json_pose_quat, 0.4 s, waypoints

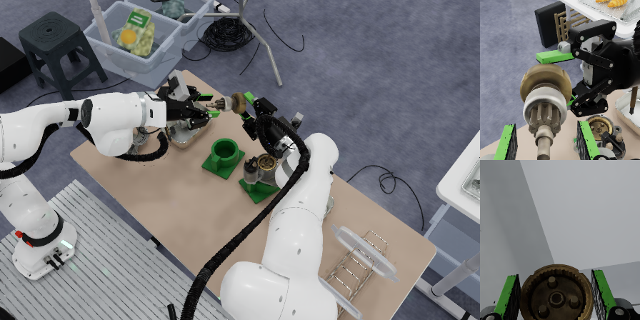R 604 41 360, 14 96 23, -24 25 -94, 62. L 516 85 393, 83 -38 -41, -48 -86 -16, 54. Camera -37 -475 1303, 42 35 -83, 64 -77 0
{"right": {"position": [0.604, 0.041, 0.360], "rotation": [0.781, -0.608, 0.131, 0.055], "gripper": 0.062}, "left": {"position": [0.516, 0.085, 0.393], "rotation": [0.070, 0.801, -0.251, 0.538], "gripper": 0.054}}

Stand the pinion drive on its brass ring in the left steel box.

{"right": {"position": [0.604, 0.042, 0.360], "gripper": 0.022}, "left": {"position": [0.528, 0.078, 0.388], "rotation": [0.068, 0.806, -0.249, 0.533], "gripper": 0.014}}
